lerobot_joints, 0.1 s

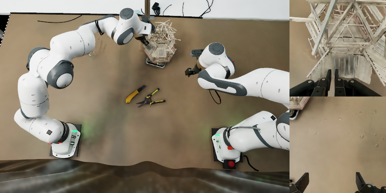R joints 37 -16 -6 -152 -5 141 28, 369 -308 188, 10 1 -100, 12 -99 0, 90. L joints -28 33 -15 -89 8 138 9, 590 22 207, 17 -23 -96, -80 -60 0, 11. Camera -149 -15 1273, 32 2 -95, 3 -100 -1
{"right_j1.pos": 36.9, "right_j2.pos": -16.1, "right_j3.pos": -5.7, "right_j4.pos": -152.2, "right_j5.pos": -5.5, "right_j6.pos": 141.3, "right_j7.pos": 27.9, "right_grip.pos": 100, "left_j1.pos": -27.8, "left_j2.pos": 33.2, "left_j3.pos": -15.3, "left_j4.pos": -89.0, "left_j5.pos": 7.9, "left_j6.pos": 138.1, "left_j7.pos": 8.9, "left_grip.pos": 12}

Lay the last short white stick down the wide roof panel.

{"right_j1.pos": 36.9, "right_j2.pos": -16.1, "right_j3.pos": -5.7, "right_j4.pos": -152.2, "right_j5.pos": -5.5, "right_j6.pos": 141.3, "right_j7.pos": 27.9, "right_grip.pos": 100, "left_j1.pos": -25.0, "left_j2.pos": 26.6, "left_j3.pos": -16.5, "left_j4.pos": -98.3, "left_j5.pos": 5.9, "left_j6.pos": 140.2, "left_j7.pos": 10.6, "left_grip.pos": 13}
